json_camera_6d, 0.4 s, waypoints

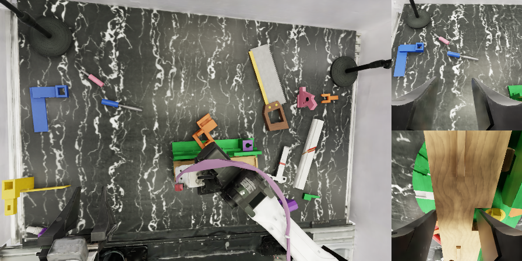R 62 127 703, -34 9 94, -8 -99 7, 52. L -206 123 435, -3 -98 20, 98 0 17, 43. Camera 723, 18 6 -98
{"right": {"position": [0.062, 0.127, 0.703], "rotation": [-0.937, 0.048, -0.345, -0.077, -0.994, 0.071], "gripper": 0.052}, "left": {"position": [-0.206, 0.123, 0.435], "rotation": [0.171, -0.198, -0.965, 0.985, 0.002, 0.174], "gripper": 0.043}}

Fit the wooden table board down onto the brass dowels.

{"right": {"position": [0.063, 0.127, 0.700], "rotation": [-0.940, 0.046, -0.337, -0.073, -0.995, 0.067], "gripper": 0.051}, "left": {"position": [-0.205, 0.124, 0.436], "rotation": [0.172, -0.201, -0.964, 0.985, 0.019, 0.171], "gripper": 0.044}}
